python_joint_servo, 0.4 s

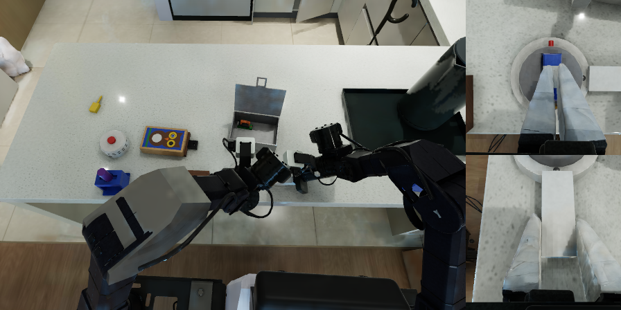R joints 25 130 -63 -9 46 -54, 332 -32 16, -2 82 -58, 100 3 1, 26. L joints -50 118 -68 10 30 -43, 330 59 62, 60 0 -80, 2 -100 2, 3. Camera 72 74 691, 43 2 -90, 4 -100 0
right.servo_j([0.432, 2.274, -1.098, -0.159, 0.809, -0.942])
right.gripper.move(0.026)
left.servo_j([-0.869, 2.058, -1.181, 0.178, 0.530, -0.747])
left.gripper.move(0.003)

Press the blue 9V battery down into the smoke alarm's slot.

right.gripper.move(0.000)
left.servo_j([-0.869, 2.063, -1.171, 0.175, 0.531, -0.748])
left.gripper.move(0.043)
